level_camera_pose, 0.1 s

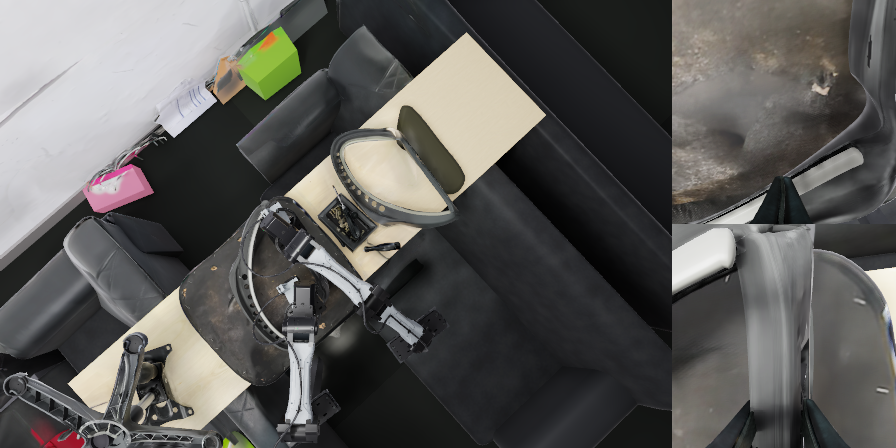R -169 1331 98, -31 91 29, 79 9 60, 22. L -86 1314 -132, -1 99 17, 82 -9 57, 0. Camera 1466, 0 100 8, 100 0 0
R458833275469591529579509560022 L478828217499599517582491557000

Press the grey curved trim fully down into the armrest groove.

R458834275469591528580509560011 L481828218500599516582491557000
